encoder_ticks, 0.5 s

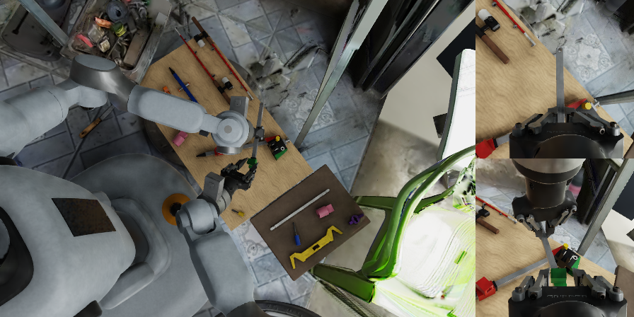R joints -23 55 -71 103 64 -11 58, 454 -16 275, 75 22 -62, 45 -86 25, 35. L joints 25 -69 35 -84 -118 -14 -75, 529 54 247, 37 3 -93, 69 -68 25, 12. Camera 279 -181 1424, 13 17 -98, 81 -58 0
1791,2676,1240,3225,2774,1919,2713,35,2336,1265,2447,1096,705,1892,1199,12

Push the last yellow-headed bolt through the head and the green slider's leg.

1865,2542,1168,3273,2692,1914,2473,36,2339,1311,2474,1061,685,1994,1240,0
